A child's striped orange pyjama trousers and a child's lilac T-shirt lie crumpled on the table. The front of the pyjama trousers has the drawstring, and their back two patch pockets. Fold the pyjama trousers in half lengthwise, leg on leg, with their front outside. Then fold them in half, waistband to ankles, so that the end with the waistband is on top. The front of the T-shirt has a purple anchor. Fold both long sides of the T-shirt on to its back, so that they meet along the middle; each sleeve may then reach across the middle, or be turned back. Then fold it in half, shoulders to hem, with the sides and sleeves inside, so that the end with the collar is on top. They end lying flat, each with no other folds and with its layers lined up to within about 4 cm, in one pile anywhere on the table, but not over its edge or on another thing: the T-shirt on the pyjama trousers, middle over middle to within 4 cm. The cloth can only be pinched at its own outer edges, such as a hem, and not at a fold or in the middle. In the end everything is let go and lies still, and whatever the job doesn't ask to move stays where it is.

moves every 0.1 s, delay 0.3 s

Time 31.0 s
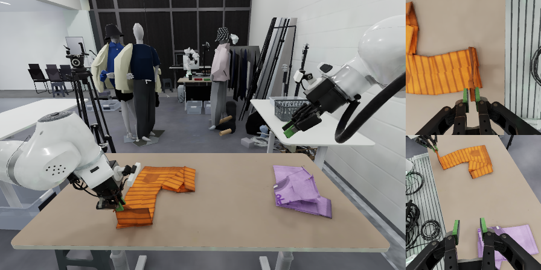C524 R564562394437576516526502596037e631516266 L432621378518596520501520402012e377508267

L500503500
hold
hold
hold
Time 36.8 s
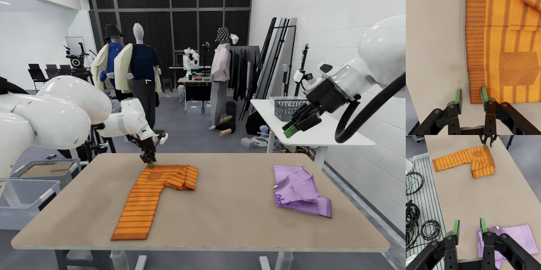C524 R564562394437576516526502596037e631516266 L434640473518598505489507401036e408537355

L500503499500501500464
L500503499500501500464
L499503500500500500467
L498503501500500500476
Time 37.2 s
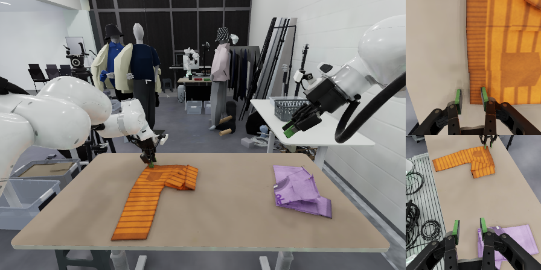C524 R564562394437576516526502596037e631516266 L434640473518598505489507401035e408537355

L500504499499500500484
L502503499500500500486
L502503499500500500486
L502503499500500500486
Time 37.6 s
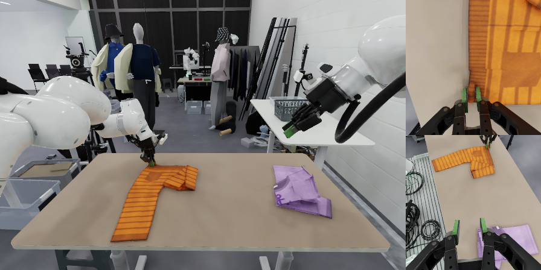C524 R564562394437576516526502596037e631516266 L433640473518598505488508401014e408537356

L502503499
L502503499
L502503499
L502503499
L502503499
L502503499
L502503499
L502503499
L502503499
L502503499
L502503499
L502503499
L502503499
L502503499
L502503499
L502503499
L502503499
R494494501500498501511 L502488497
R487489502500497502511 L502472496
R482485503500497502519 L502460494499500501489
R483487503500497502511 L499458493499500501489
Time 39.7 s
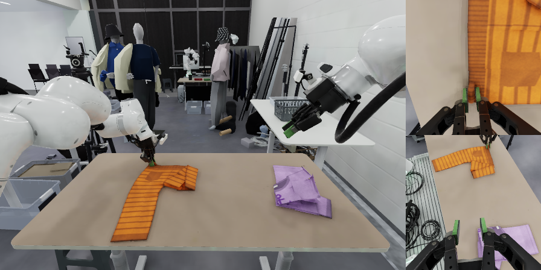C524 R563561394437576515526502597038e631516266 L433640473519598505488508401013e408536355

R483486502500497502518 L500460493500500501489
R483486502500497503511 L501458492
R483486503500497502512 L501451486500499502490
R483487502500497502506 L501449484
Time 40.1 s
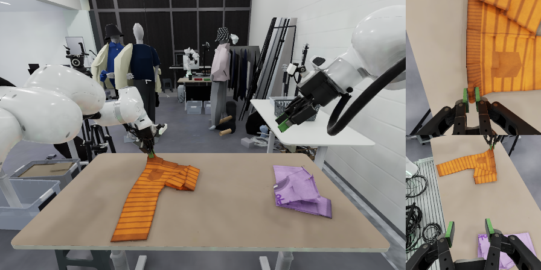C524 R557556395434574513522502598057e630514270 L434625471519598505488508401012e407531351

R483487502500497502500 L502448481500499503490
R484489502500498503500 L502448479500499503490
R484489502500498502500 L503447477501499504490
R484489503500497502500 L502447476501499504490
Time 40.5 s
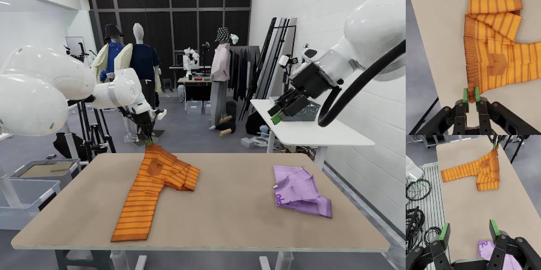C524 R550551396432572510517502598071e629513274 L436605466518598506489508401012e405524343

R483489503500497502500 L503449473501499504490
R485491503500497503500 L503450472501499505490
R486491502500498503500 L504451469501499505490
R486491502500498502500 L505453468501499506490
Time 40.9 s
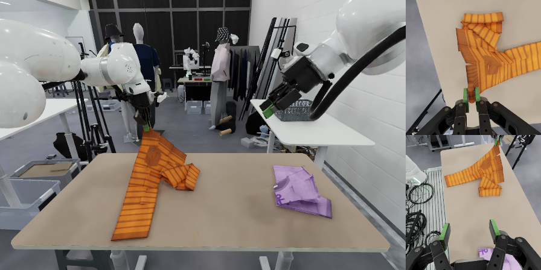C524 R543546397430571508514502599071e628511277 L438582457513599508489509401012e404516333

R485491503501497502500 L504453467502498506490
R484492503501497502500 L504453468502498506490
R485492502500498503500 L504453466502498506490
R485492502500498502500 L504454466502498506490
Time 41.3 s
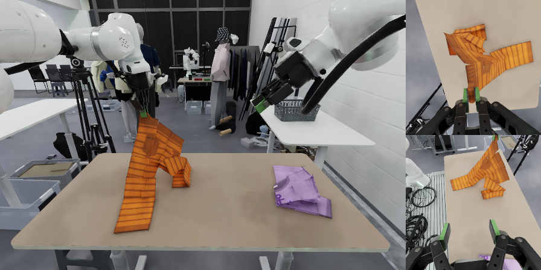C524 R537543398427569506511502599071e626510281 L440562445506599510489510401012e402511323

R484492503500497502500 L505455465502498507490
R483492504501497503500 L505455464502498507490
R484493504501497503500 L504456464502498507490
R485493503501498503500 L503457464502498507490
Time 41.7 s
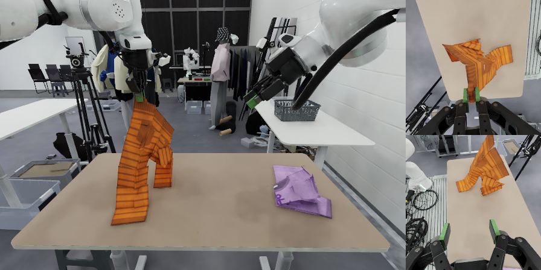C524 R531540398426567504507502600071e624509284 L443542431498599513490513401012e401508315

R485494503 L500461465502498507490
R485494503500498502500 L499465465502498506490
R486495502 L496470465502498504490
R487495502 L494472466502499504490
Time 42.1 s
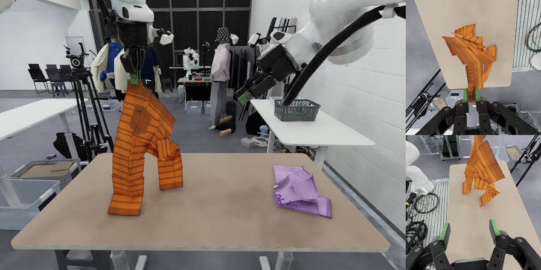C524 R524537399423564502503501600071e622508288 L445525416488598516490515402012e401506310

R488496502500499501500 L493475467502499504490
R488496502 L493477467501498504490
R488496503501499502500 L492478467501499503490
R488496503 L491477467501499503490
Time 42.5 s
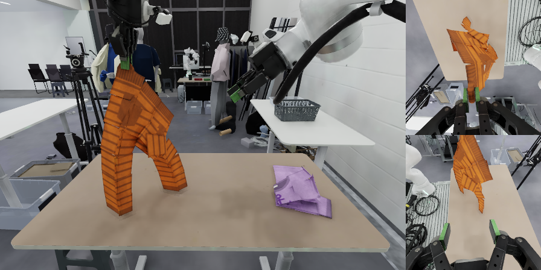C524 R519535400423563500501501600071e619507290 L445512402482597519490517402012e400505306

R489496502 L491477467502499503490
R489496502500499501500 L492478467502498503490
R493497502 L495487481
R497499501 L497496494
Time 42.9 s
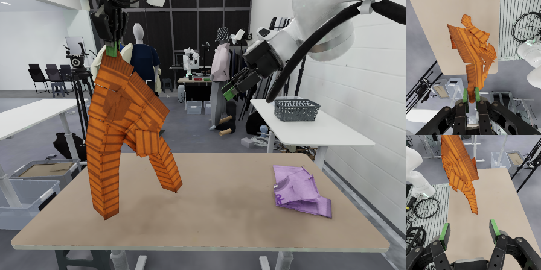C524 R514534401422562500500500600071e617506292 L442503388478595520490518402012e399505301

L498501503
L498499501
L498497499
L498498499
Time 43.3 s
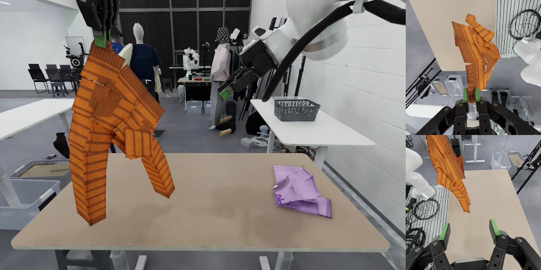C524 R512534402422562500500500600071e615506294 L441499382475595521491519402012e399504299

L498500499
hold
hold
hold
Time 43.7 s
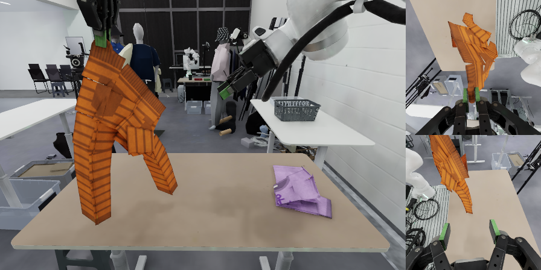C524 R511533401421562500500500600071e615506293 L441499382475595521491519402012e399504299

hold
hold
hold
hold
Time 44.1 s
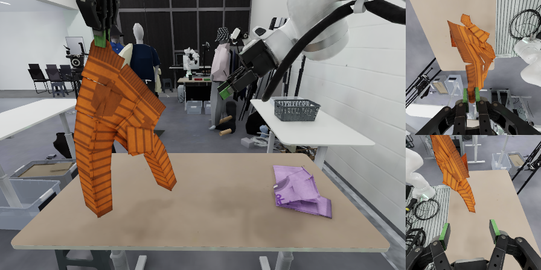C524 R512533401421562499499500600071e615506293 L441499382475595521492519402012e399504299

hold
hold
hold
hold
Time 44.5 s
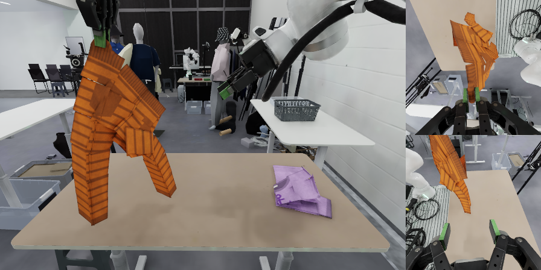C524 R512533401421562499499500600071e615506293 L441499381475595521492519402012e399504299

hold
hold
hold
hold
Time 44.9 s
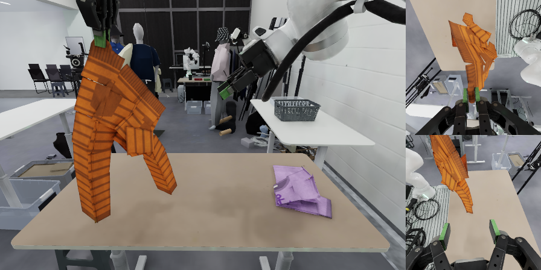C524 R512533401421562499499500600071e615506293 L441499382475595521492519402012e399504299

hold
hold
hold
hold
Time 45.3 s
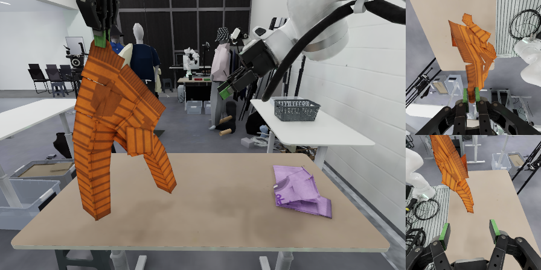C524 R512533401421562499499500600071e615506293 L441499382475595521492519402012e399504299

hold
hold
hold
hold
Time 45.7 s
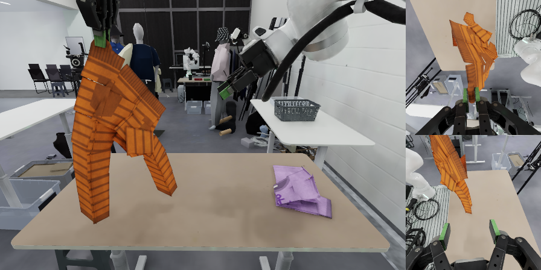C524 R511533401421562499499500600071e615506293 L441499382475595521492520402012e399504299

hold
hold
hold
hold
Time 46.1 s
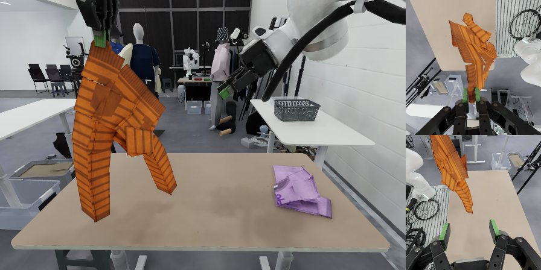C524 R511533401421562499499500600071e615506293 L441499382475595521492520402012e399504299

hold
hold
hold
hold
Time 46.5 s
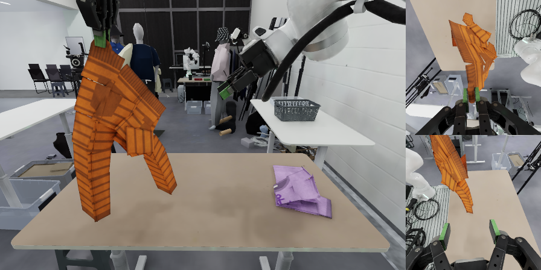C524 R511533401421562499499500600071e615506293 L441499382475595521492520402012e399504299

hold
hold
hold
hold
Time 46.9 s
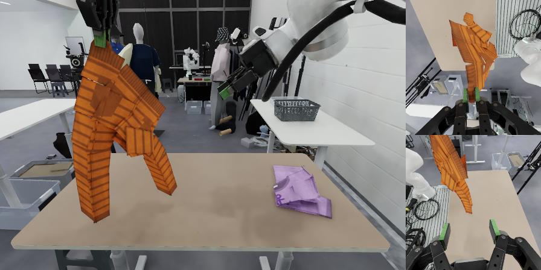C524 R511533401421562499499500600071e615506293 L441499382475595521492520402012e399504299

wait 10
R505507500495506496493 L506501521504502500490
R510515499491511492493 L513502542509505500490
R512519498490513490487 L516504553511505500490
R512517497490513490493 L515504550511505499490
R512517498490513490487 L514501547511505499490
R512517497490513490493 L514502548511505499490
R512518498490513490488 L515504550510505499490
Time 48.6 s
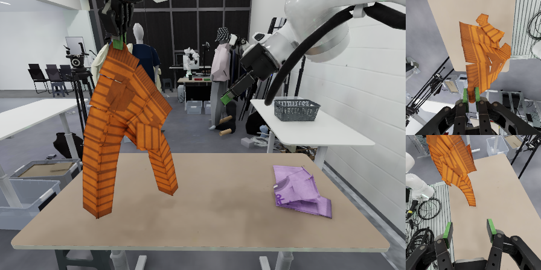C524 R515539401428569502515512598059e615506291 L446500398477591534486532406012e400505302

R513519499490513490494 L514503551510505499490
R513519499490514490491 L513503550511504499490
R513520499491515490500 L514503549511504499490
R514522498492517489495 L514505550510504498490
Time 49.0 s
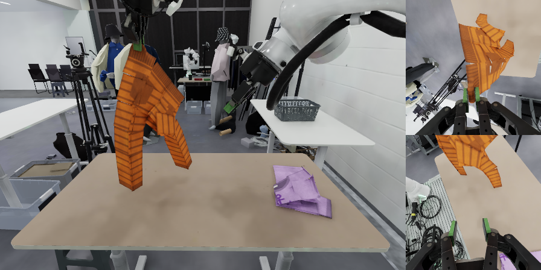C524 R520547400439579504536523590045e613506289 L453501419482585550480547414012e401505305

R514523498492518489500 L513505552510504498490
R514524498493518489500 L514505552510505499490
R515524499493519489500 L514505551510504499490
R515524499493519488500 L513505552510504498490
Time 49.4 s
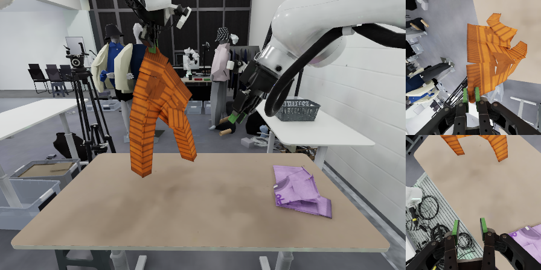C524 R525555399452588506560528575037e611505288 L459502440488576564476560424012e404507310

R515524499493519488500 L513504553511504498490
R518532498494523487500 L510515534506502498490
R523542497495526486500 L508524514502500498490
R525548496498525487500 L503533487498499497490
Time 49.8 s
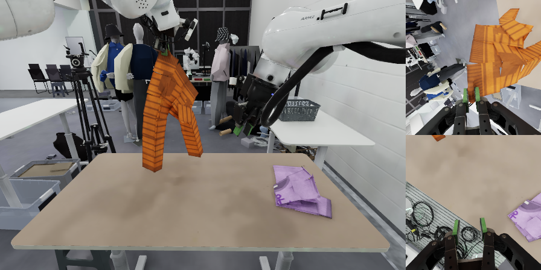C524 R531566398468595507582524552037e608505287 L465505461494566575473571436012e407510318

R524547498499524488500 L499540473495498497490
R519536499500519490500 L496548462494498498490
R513525500500513492500 L498549462495498497490
R507511501500507496500 L499554460496499497490
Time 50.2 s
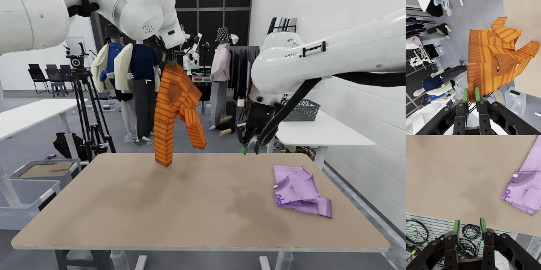C524 R540583397489599508598509517037e604504286 L468517465496565576475573436012e407510319

R505504501500503498500 L498554459497499497490
R502500502 L499553458498499497490
L499554458497499497490
L498553459497499496490
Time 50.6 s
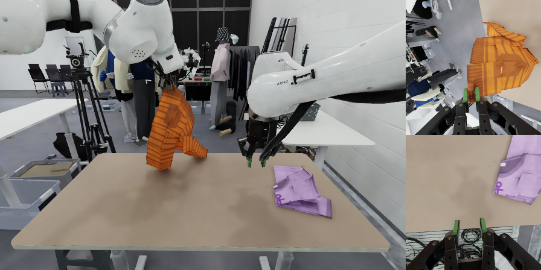C524 R545592396499600509600501501037e602504286 L467538448497571570480568430012e399505306

L498552459497499496490
L498551460498499497490
L499551461498499497490
L500549462498499496490
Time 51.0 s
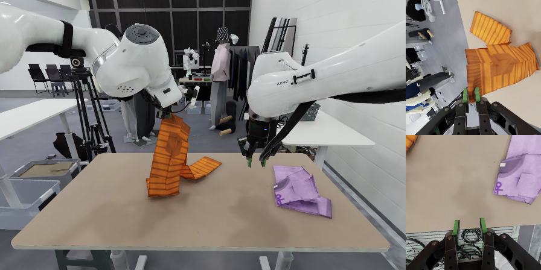C524 R545592396499600509600501500037e602504286 L468561430500574567484566427012e393504295

L498549462498499496490
L498549463498499496490
L499549463498499496490
L499546466498500496490
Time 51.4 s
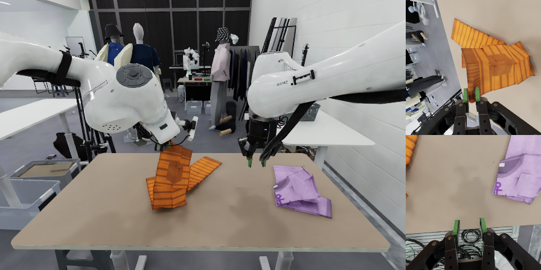C524 R545592396500600509600500500037e602504286 L468583412503577564488563424012e389504287

L499543468499500496490
L498540472499499496490
L499539475499499497490
L500537478499499497490
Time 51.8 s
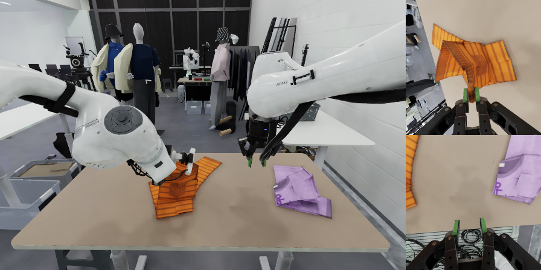C524 R545592396500600509600500500037e602504286 L468604396508579561492561421012e389504284

L501536479499500496490
L500531479499500496490
L500525481499499496490
L501519481500499496490
